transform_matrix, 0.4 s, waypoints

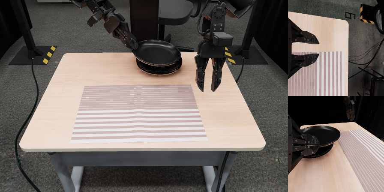R 154 -51 104, 35 65 -67, -17 -66 -73, 4. L 439 212 103, 35 0 -94, 2 -100 0, 34. Camera 1074 -10 607, -76 0 -65, 1 100 0
right matrix: 0.920 -0.171 0.353 0.154 -0.373 -0.661 0.651 -0.051 0.122 -0.731 -0.672 0.104; gripper: 0.004
left matrix: 0.938 0.019 0.347 0.439 0.018 -1.000 0.005 0.212 0.347 0.002 -0.938 0.103; gripper: 0.034

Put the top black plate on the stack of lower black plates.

right matrix: 0.930 -0.158 0.331 0.129 -0.347 -0.673 0.653 -0.039 0.119 -0.722 -0.681 0.090; gripper: 0.000
left matrix: 0.938 0.019 0.347 0.439 0.019 -1.000 0.003 0.212 0.347 0.003 -0.938 0.103
